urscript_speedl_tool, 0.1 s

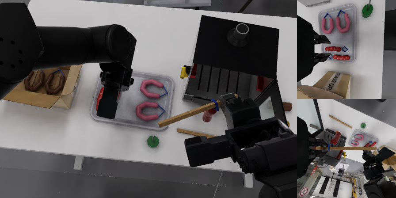R 177 605 235, -9 70 71, -25 -71 66, 10. L -98 813 371, -10 98 18, -98 -13 17, 33. Camera 894, 0 93 37, 100 0 0

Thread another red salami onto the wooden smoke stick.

speedl(in_tool([0.000, 0.000, 0.000, 0.00, 0.00, 0.00]), a=5) # right
rq_move(255) # right
speedl(in_tool([0.002, 0.007, -0.001, -0.03, -0.01, 0.05]), a=5) # left
rq_move(178) # left
